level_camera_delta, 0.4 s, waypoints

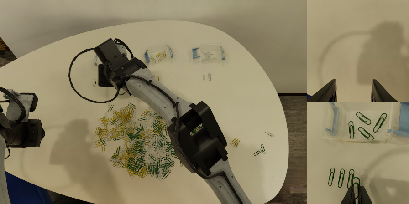R -174 807 491, -38 80 46, 93 35 15, 7. L -349 723 268, 1 94 33, 100 0 -2, 39. Camera 853, -4 90 44, 100 4 0

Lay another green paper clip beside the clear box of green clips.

R495523498500498498498 L500500500500500500501
